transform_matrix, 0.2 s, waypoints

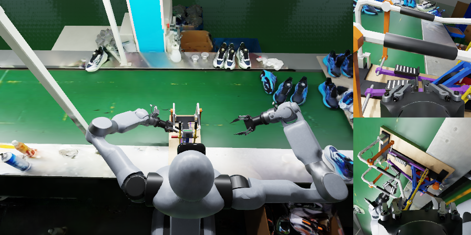R 370 -261 349, 5 72 -69, -85 -34 -40, 65. L 476 39 117, -9 -87 -49, -97 -4 25, 16. Camera -192 33 1330, 54 2 -84, 3 -100 -1
right matrix: 0.523 -0.851 0.046 0.370 -0.609 -0.335 0.719 -0.261 -0.596 -0.404 -0.694 0.349; gripper: 0.065
left matrix: 0.236 -0.968 -0.087 0.476 -0.496 -0.043 -0.867 0.039 0.836 0.248 -0.490 0.117; gripper: 0.016

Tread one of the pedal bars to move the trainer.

right matrix: 0.522 -0.852 0.046 0.370 -0.609 -0.334 0.719 -0.261 -0.597 -0.404 -0.694 0.349; gripper: 0.064
left matrix: 0.235 -0.969 -0.081 0.480 -0.491 -0.047 -0.870 0.060 0.839 0.244 -0.487 0.131; gripper: 0.017
